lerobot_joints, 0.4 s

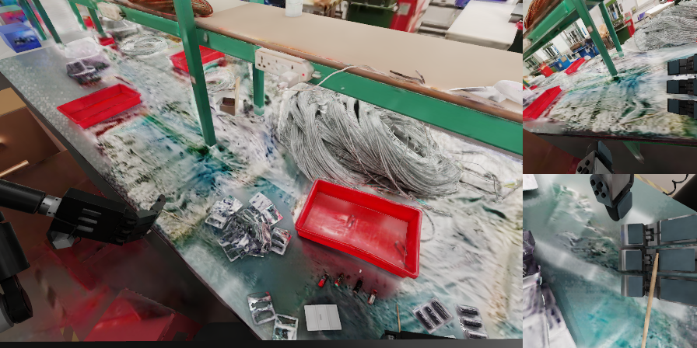R joints 28 -51 -73 -115 -59 -45 77, 49 -323 30, -31 -23 -92, -75 -53 39, 9, tips -112 -72 125, -88 -85 117, -64 -102 117, -43 -121 111. L joints -87 -54 -149 113 -93 -131 -48, 464 420 198, 89 31 -35, 31 -95 -5, 114, tips -111 41 144, -161 174 130, -136 197 129, -109 215 122. Torso joints 29. Base. Camera 41 -2 768, 69 1 -72, 0 -100 -1
{"right_j1.pos": 27.7, "right_j2.pos": -50.7, "right_j3.pos": -72.9, "right_j4.pos": -115.0, "right_j5.pos": -58.7, "right_j6.pos": -45.1, "right_j7.pos": 76.7, "right_grip.pos": 8, "right_thumb_x.pos": -111.6, "right_thumb_y.pos": -72.1, "right_thumb_z.pos": 124.8, "right_index_x.pos": -88.2, "right_index_y.pos": -85.0, "right_index_z.pos": 117.4, "right_middle_x.pos": -64.3, "right_middle_y.pos": -102.0, "right_middle_z.pos": 116.7, "right_ring_x.pos": -42.8, "right_ring_y.pos": -121.3, "right_ring_z.pos": 110.9, "left_j1.pos": -86.5, "left_j2.pos": -54.5, "left_j3.pos": -149.1, "left_j4.pos": 113.0, "left_j5.pos": -93.4, "left_j6.pos": -131.5, "left_j7.pos": -48.3, "left_grip.pos": 100, "left_thumb_x.pos": -111.4, "left_thumb_y.pos": 41.4, "left_thumb_z.pos": 144.1, "left_index_x.pos": -160.8, "left_index_y.pos": 174.2, "left_index_z.pos": 129.8, "left_middle_x.pos": -136.1, "left_middle_y.pos": 196.9, "left_middle_z.pos": 129.3, "left_ring_x.pos": -108.6, "left_ring_y.pos": 214.7, "left_ring_z.pos": 121.7, "t1.pos": 28.5, "forward.pos": 0.0, "left.pos": 0.0, "turn_left.pos": 0.0}

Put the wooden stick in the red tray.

{"right_j1.pos": 32.9, "right_j2.pos": -44.9, "right_j3.pos": -70.2, "right_j4.pos": -112.3, "right_j5.pos": -56.7, "right_j6.pos": -46.8, "right_j7.pos": 82.9, "right_grip.pos": 7, "right_thumb_x.pos": -111.5, "right_thumb_y.pos": -71.9, "right_thumb_z.pos": 124.9, "right_index_x.pos": -88.1, "right_index_y.pos": -84.9, "right_index_z.pos": 117.3, "right_middle_x.pos": -64.3, "right_middle_y.pos": -102.0, "right_middle_z.pos": 116.7, "right_ring_x.pos": -42.7, "right_ring_y.pos": -121.1, "right_ring_z.pos": 110.8, "left_j1.pos": -86.6, "left_j2.pos": -54.5, "left_j3.pos": -149.1, "left_j4.pos": 113.0, "left_j5.pos": -93.4, "left_j6.pos": -131.5, "left_j7.pos": -48.3, "left_grip.pos": 100, "left_thumb_x.pos": -111.5, "left_thumb_y.pos": 41.5, "left_thumb_z.pos": 144.0, "left_index_x.pos": -160.5, "left_index_y.pos": 173.9, "left_index_z.pos": 130.0, "left_middle_x.pos": -135.4, "left_middle_y.pos": 196.1, "left_middle_z.pos": 129.7, "left_ring_x.pos": -108.7, "left_ring_y.pos": 214.7, "left_ring_z.pos": 121.7, "t1.pos": 28.5, "forward.pos": 0.0, "left.pos": 0.0, "turn_left.pos": 0.0}
